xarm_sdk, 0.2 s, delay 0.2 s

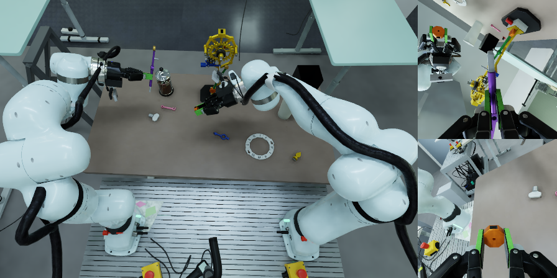R 400 74 221, -19 88 -44, 90 -2 -43, 32. L 525 288 276, 15 -93 -33, 78 32 -54, 10. Camera -143 27 1050, 44 0 -90, 3 -100 1
right.set_servo_cartesian([399.7, 74.4, 221.5, -135.8, -52.0, 51.1])
right.set_gripper_position(303)
left.set_servo_cartesian([525.2, 288.0, 275.5, -121.8, 50.8, 163.6])
left.set_gripper_position(97)

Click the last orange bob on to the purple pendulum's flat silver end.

right.set_servo_cartesian([392.4, 143.8, 274.6, -106.5, -53.7, 18.1])
right.set_gripper_position(0)
left.set_servo_cartesian([474.9, 210.8, 346.6, -85.5, 54.4, 188.4])
left.set_gripper_position(0)
